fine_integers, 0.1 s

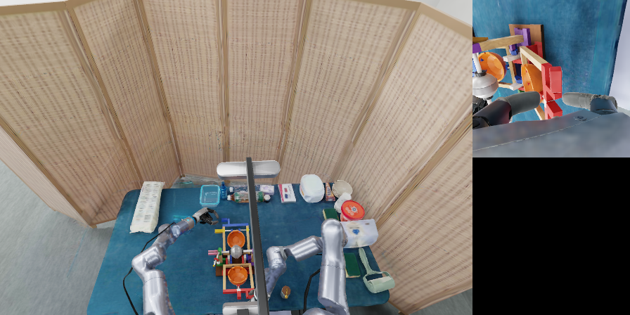R 167 -45 134, 65 4 -76, -76 3 -65, 25, tips -11 99 117, -23 128 134, -28 81 85, -45 83 78, -63 85 72. L 547 97 108, -14 -95 -27, 93 -4 -36, 26, tips -5 93 119, 14 120 146, 16 84 79, 34 90 74, 51 88 66. Camera -97 30 1247, 69 -3 -72, -4 -100 0
16656,-4542,13403,-17764,18087,-6167,2465,-1110,9949,11700,-2337,12790,13390,-2818,8149,8527,-4506,8254,7777,-6313,8528,7249,54660,9748,10773,13102,16540,-13948,2566,-478,9257,11934,1430,12011,14622,1631,8417,7936,3416,8956,7375,5146,8760,6634

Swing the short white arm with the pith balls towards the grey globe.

18111,-3906,15192,-17108,18886,-5239,2362,-1091,9985,11636,-2336,12727,13377,-2818,8149,8527,-4506,8254,7777,-6315,8529,7255,53753,12130,11608,13563,16713,-13615,3113,-483,9269,11912,1430,11983,14613,1631,8417,7936,3414,8958,7371,5146,8760,6634
